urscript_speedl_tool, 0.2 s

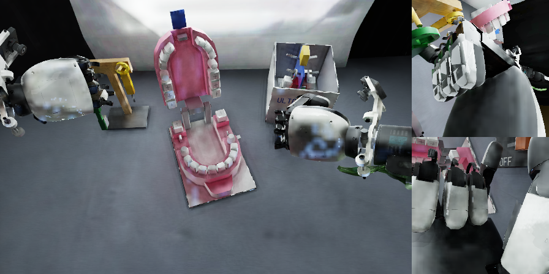R 188 415 332, 9 86 49, 98 0 -18, 33, tips 38 101 70, 40 44 76, 25 72 4, 39 72 -9, 54 69 -26. L -252 354 379, 7 91 40, 99 -12 10, 14, tips 32 -89 66, 31 -50 67, 17 -69 6, 32 -69 -7, 46 -70 -20. Camera 485, -4 81 59, 100 5 0

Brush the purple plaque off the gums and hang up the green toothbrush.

speedl(in_tool([0.000, 0.000, 0.000, 0.00, 0.00, 0.00]), a=5) # right
rq_move(180) # right
set_thumb([0.000, 0.000, 0.000]) # right
set_index([0.000, 0.000, 0.000]) # right
set_middle([0.000, 0.000, 0.000]) # right
set_ring([0.000, 0.000, 0.000]) # right
set_little([0.000, 0.000, 0.000]) # right
speedl(in_tool([0.021, -0.002, 0.021, 0.00, 0.00, 0.00]), a=5) # left
rq_move(255) # left
set_thumb([0.000, 0.000, 0.000]) # left
set_index([0.000, 0.000, 0.000]) # left
set_middle([0.000, 0.000, 0.000]) # left
set_ring([0.000, 0.000, 0.000]) # left
set_little([0.000, 0.000, 0.000]) # left
